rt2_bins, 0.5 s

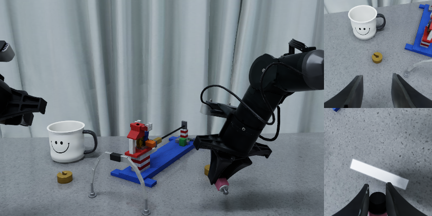R 315 -95 68, 21 35 -92, 33 -90 -27, 17. L 280 259 199, 81 -15 -57, -19 -98 -1, 32. Camera -287 31 369, 96 -3 -27, -3 -100 0

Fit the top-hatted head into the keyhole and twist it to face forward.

0 152 170 155 162 83 144 250 128 128 128 128 128 128 174
